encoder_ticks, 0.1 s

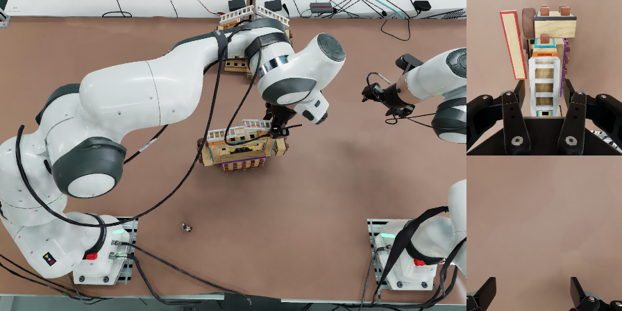R joints -92 66 109 -152 -75 112 95, 419 -410 201, 25 5 -97, -49 -86 -17, 88. L joints -46 32 -22 -76 15 93 12, 315 -41 260, -4 24 -97, -99 -15 0, 51. Camera -49 58 1044, 33 1 -95, 1 -100 -1
999,2804,3288,314,1192,3323,3134,88,1528,2416,1794,1179,2222,3103,2184,51

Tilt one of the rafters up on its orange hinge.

999,2804,3288,314,1192,3323,3134,88,1530,2410,1794,1168,2221,3106,2182,51
